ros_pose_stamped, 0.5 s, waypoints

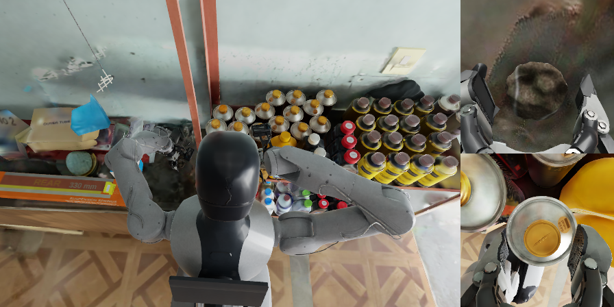R 300 -137 438, 53 15 -83, 26 -97 -1, 69. L 443 277 21, -9 -33 -94, -97 25 0, 89. Camera -182 -29 1331, 47 2 -88, 5 -100 1
right_pose: {position: {x: 0.2999, y: -0.1368, z: 0.4379}, orientation: {x: -0.949, y: -0.125, z: -0.286, w: 0.042}}
right_gripper: {position: 0.0690}
left_pose: {position: {x: 0.4432, y: 0.2770, z: 0.0208}, orientation: {x: 0.601, y: -0.780, z: 0.107, w: 0.138}}
left_gripper: {position: 0.0893}

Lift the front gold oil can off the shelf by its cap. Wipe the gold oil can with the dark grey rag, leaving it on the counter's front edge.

right_pose: {position: {x: 0.3023, y: -0.1380, z: 0.4335}, orientation: {x: -0.949, y: -0.123, z: -0.287, w: 0.037}}
right_gripper: {position: 0.0685}
left_pose: {position: {x: 0.4427, y: 0.2749, z: 0.0137}, orientation: {x: 0.601, y: -0.780, z: 0.107, w: 0.139}}
left_gripper: {position: 0.0882}
